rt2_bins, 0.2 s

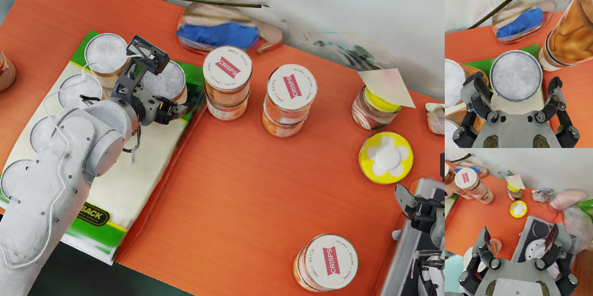R 445 -271 255, 75 14 -64, 18 -98 0, 120. L 581 202 78, 72 -27 -64, -35 -94 0, 119. Camera 193 1 1051, 29 7 -95, 22 -98 0

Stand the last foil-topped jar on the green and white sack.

0 128 128 128 128 128 128 0 109 132 154 128 128 128 0
